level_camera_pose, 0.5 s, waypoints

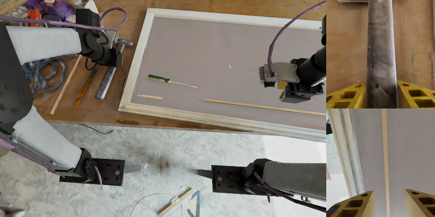R 334 418 206, -1 100 -1, 15 1 99, 32. L -223 515 411, 10 90 43, 98 -2 -18, 28. Camera 545, -4 93 35, 100 4 0
R584605301499600499515501599032 L444629353510590543598498482028

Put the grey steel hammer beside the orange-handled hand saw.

R584605301499600498515502599032 L442630358507585552599500487000
